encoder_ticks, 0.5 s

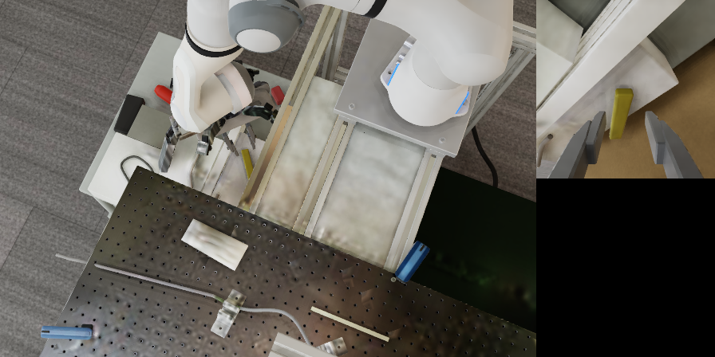R joints -73 76 2 -105 48 154 -121, 345 165 99, -39 25 -89, -68 -73 10, 38. Camera 67 625 1659, 12 -25 -96, -91 -42 0
1223,2914,2068,853,2594,3801,674,38

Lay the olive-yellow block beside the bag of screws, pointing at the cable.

1222,2933,2068,876,2592,3800,675,39
